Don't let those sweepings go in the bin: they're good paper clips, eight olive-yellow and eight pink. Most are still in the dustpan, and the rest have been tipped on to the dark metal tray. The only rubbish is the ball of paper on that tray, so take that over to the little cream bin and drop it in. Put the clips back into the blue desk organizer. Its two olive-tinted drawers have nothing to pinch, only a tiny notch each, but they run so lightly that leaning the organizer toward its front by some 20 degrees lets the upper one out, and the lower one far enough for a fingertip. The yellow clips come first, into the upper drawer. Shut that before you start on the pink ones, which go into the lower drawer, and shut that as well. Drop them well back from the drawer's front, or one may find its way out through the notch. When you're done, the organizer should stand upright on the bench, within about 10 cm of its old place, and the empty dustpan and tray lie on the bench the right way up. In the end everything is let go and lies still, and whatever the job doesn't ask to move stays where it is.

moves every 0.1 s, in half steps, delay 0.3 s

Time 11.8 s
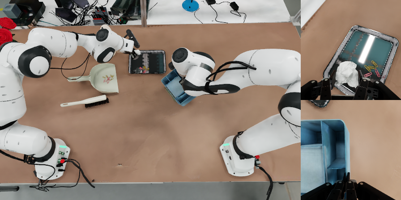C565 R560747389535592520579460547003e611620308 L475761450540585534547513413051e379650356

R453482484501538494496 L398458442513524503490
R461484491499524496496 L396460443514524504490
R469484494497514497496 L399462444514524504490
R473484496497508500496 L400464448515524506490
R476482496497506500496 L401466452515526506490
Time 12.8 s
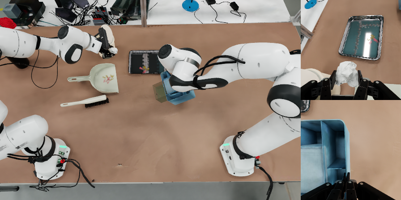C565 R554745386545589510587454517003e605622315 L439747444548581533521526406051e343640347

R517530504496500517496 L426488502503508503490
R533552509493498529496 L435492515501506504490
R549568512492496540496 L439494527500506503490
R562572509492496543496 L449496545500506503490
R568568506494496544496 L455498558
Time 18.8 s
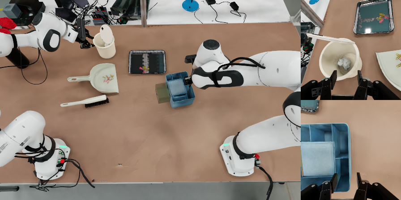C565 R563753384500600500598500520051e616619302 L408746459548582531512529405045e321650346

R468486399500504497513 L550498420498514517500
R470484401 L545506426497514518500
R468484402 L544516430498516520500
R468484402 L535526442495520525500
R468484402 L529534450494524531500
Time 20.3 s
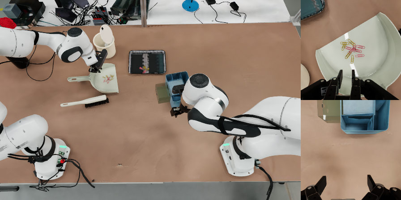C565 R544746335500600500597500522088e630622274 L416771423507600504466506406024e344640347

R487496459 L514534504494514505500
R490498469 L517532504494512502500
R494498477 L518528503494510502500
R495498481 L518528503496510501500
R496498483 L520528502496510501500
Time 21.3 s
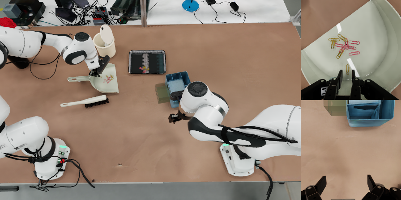C565 R541745327500600500598500521088e633623271 L413781421499600501460500408024e346644352

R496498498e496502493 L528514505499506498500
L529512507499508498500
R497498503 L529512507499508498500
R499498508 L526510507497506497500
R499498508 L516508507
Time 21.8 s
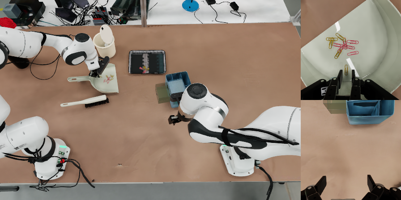C565 R541745325500600500598500520088e633624271 L412782420498600500459499409024e346644353

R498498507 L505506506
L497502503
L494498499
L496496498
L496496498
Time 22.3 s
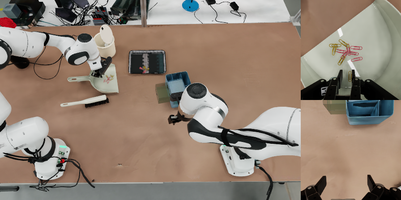C565 R541745325500600500598500519088e633624270 L416784421500600500458500409024e347647355

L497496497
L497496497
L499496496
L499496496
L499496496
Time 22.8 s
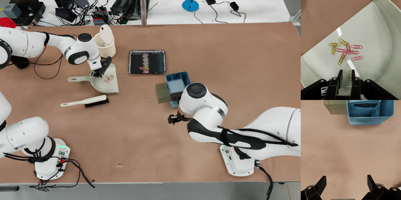C565 R541745325500600500598500520088e633624270 L416784422500600499457499410024e346648356

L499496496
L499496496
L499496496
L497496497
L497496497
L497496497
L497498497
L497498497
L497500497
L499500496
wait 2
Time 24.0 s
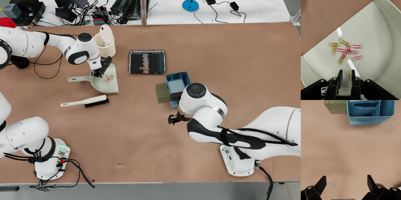C565 R541745325501600500598500520088e632624270 L416783422499600499456499410024e347647355

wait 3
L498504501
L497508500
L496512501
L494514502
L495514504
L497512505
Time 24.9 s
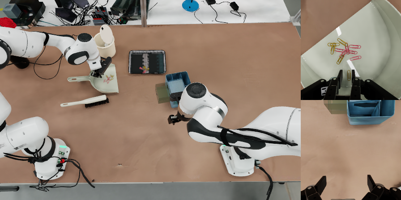C565 R541745325501600500598500520088e632624270 L415784421499600499457499410024e346647355

L498516504
L499518506
L499522506
L501524507
L502526509
L504528507
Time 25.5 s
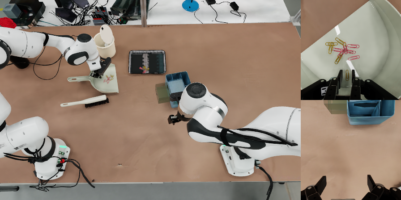C565 R541745325501600500598500520088e632624270 L415784420499600498457498410024e346647355

L506530508
L509532508
L510530510
L512526511506502498500
L512524511506502498500
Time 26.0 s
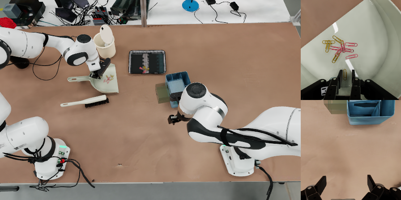C565 R541745325501600500598500520088e632624270 L413785419498600497457497410024e346647355

L513522513
L513520513505500496476
L513520513505500496476
L510518510503500497479
L508514506502500499490
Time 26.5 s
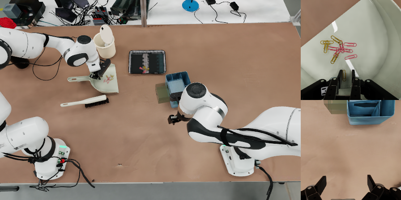C565 R541745325501600500598500520088e632624270 L413787419498600498456497410022e346647355

L507514505499500498493
L505514503499498498493
L505514503499498498493
L505514503
L505514503
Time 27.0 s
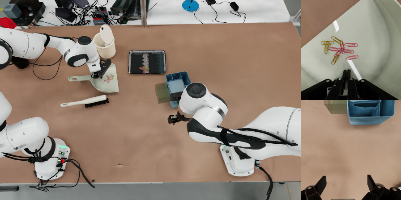C565 R541745325500600500598500520088e632624270 L414787420499600500456499410006e347648356

L505514503
L505514503
L505514503
L505496503
L505480503
L510462502
L516446500
L532428494499496498493
L539418488499496498493
L546414480497494500493
L546416475497494503493
L545418473497492503493
L545420473495492504493
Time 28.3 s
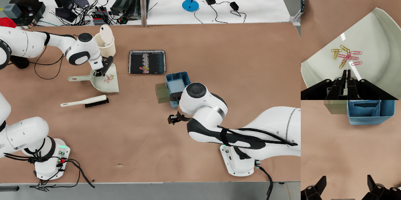C565 R541745325500600500598500520088e632624270 L421780420503600501458502409006e348645354

L545422473495492504493
L548422473495492504493
L556430474497490503493
L562438475497488503493
L571452473497484500493
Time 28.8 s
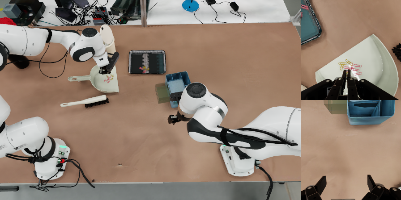C565 R541745325500600500598500520088e632624270 L433768416505600500461502408006e352640350

L574464473496482498493
L576474473495480497493
L580480475496480495493
L583484478495480494493
L587488480496480493493
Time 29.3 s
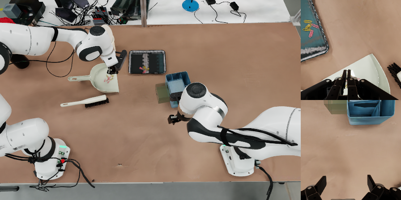C565 R541745325500600500598500520088e632624270 L447760412508600501468503405006e357638348

L590492483495480491493
L593496483494480489493
L594498485494480489493
L595498486495480488493
L597498485495480488493
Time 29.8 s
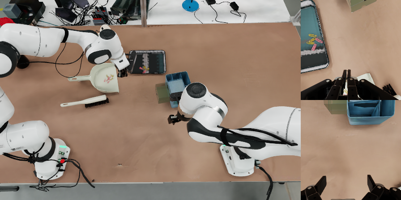C565 R541745325500600500598500520088e632624270 L463759406511599501479504402006e364639349

L597498485495480488493
L595498486494480489493
L595498486494480489493
L596498488495480488493
L596498488497480490493
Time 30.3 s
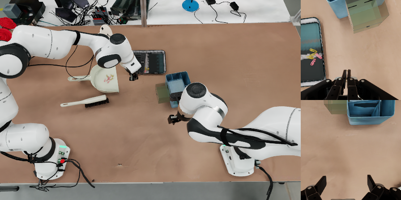C565 R541745325500600500598500520088e632624270 L480759401517599502490504401006e372641351

L596500488497480490493
L595500489497480490493
L596500491497480490493
L593502493497480490493
L568502501498484494493
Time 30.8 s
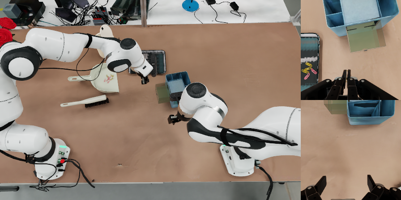C565 R541745325500600500598500520088e632624270 L497759395522597503502503400006e381645351

L562502503498486494493
L555502507498486494493
L552502506498488494493
L548502507499490496493
L542502507499490496493
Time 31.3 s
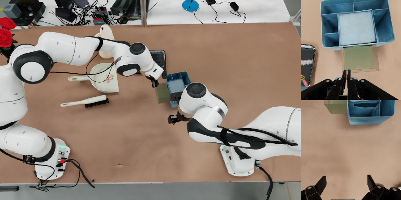C565 R541745325500600500598500520088e632624270 L511759391526596504511501401006e390648351

L536502509499492496493
L530502509499492496493
L527502511497492497493
L526504510497492497493
L526502510497494497493
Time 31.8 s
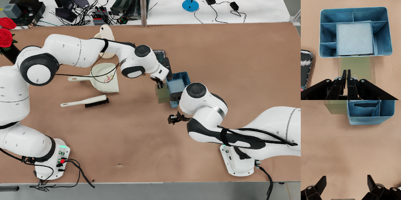C565 R541745325500600500598500520088e632624270 L518759390528596506516501401006e394651350

L522504511
L517502512
L510502512
L507502512
L506502513
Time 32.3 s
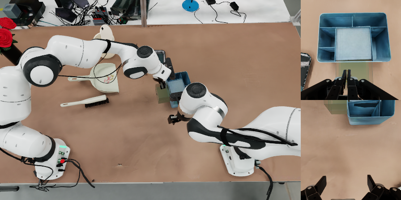C565 R541745325500600500598500520088e632624270 L521759389529595506518500402006e396652350

L506502513
L506502511
L504504507
L501502502
hold
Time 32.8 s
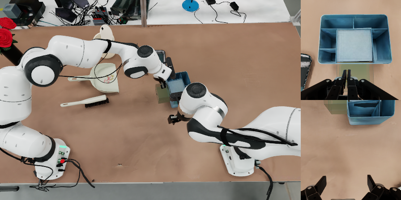C565 R541745325500600500598500520088e632624270 L522759390530595506519500402006e396653351

hold
hold
L497498500
L496500501
L494500499
L496500498
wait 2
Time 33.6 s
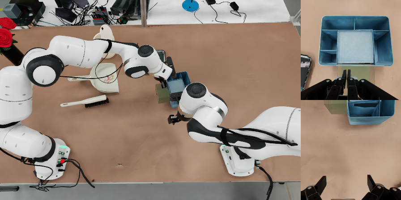C565 R541745325500600500598500520088e632624270 L523759391530595505520499402006e397654351

hold
L497512500
L496526498
L494542499501498502493
L495554497
L498556494
L503556495
L506538495499500493493
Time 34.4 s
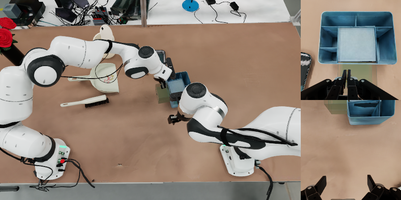C565 R541745325500600500598500520088e632624270 L521762391528596506520500402006e398654351

L507524496499500493493
L509510498499500493517
L509502498501500492517
L509500498501500492517
L509500498499500493507
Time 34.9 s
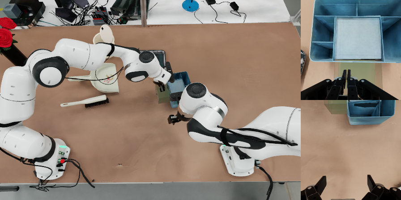C565 R541745325500600500598500520088e632624270 L520770390526596506521500402007e399657352

L505476496
L501450494
L484430500500506500500
L470414504500510503500
L435438512501520507500
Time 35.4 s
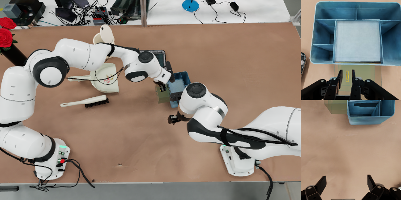C565 R541745325500600500598500520088e632624270 L522769391529595507521500402024e399657352

L408470514499528511500
L389498514499534514500
L385512512499536514500
L387514508497538513500
L391510507497538513500
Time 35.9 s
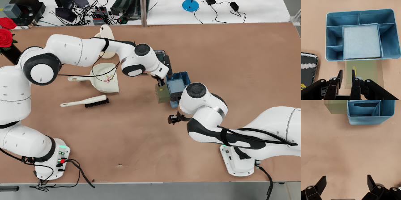C565 R541745325500600500598500520088e632624270 L517760395530595507513504401024e393653352

L393506506499540514500
L394502507500540513500
L394502507500540513500
L394502507500538513500
L394502507501538514500
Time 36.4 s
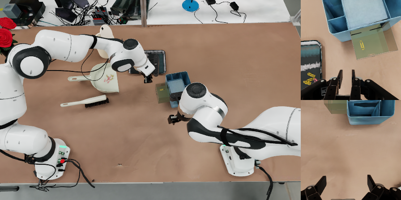C565 R541745325500600500598500520088e632624270 L499765402525597503492505400024e383651356

L395502509501540514500
L395500511501540514500
L395500511503540513500
L395500514503540513500
L395502514503540513500
